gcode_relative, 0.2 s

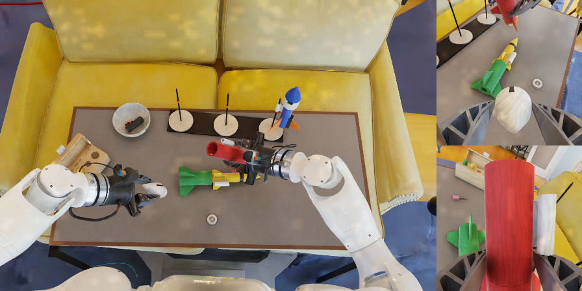R 443 -27 382, 34 79 -50, 92 -17 35, 42. L 318 179 403, 28 -67 -69, -88 -46 10, 39. Camera -14 3 1459, 41 0 -91, 5 -100 2

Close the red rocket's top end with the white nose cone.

T1 G91 G1 X7.8 Y6.6 Z-3.6 A-4.2 B-6.7 C2.1 S0.0
T2 G91 G1 X29.9 Y-27.3 Z37.0 A-9.3 B-0.4 C5.7 S0.0
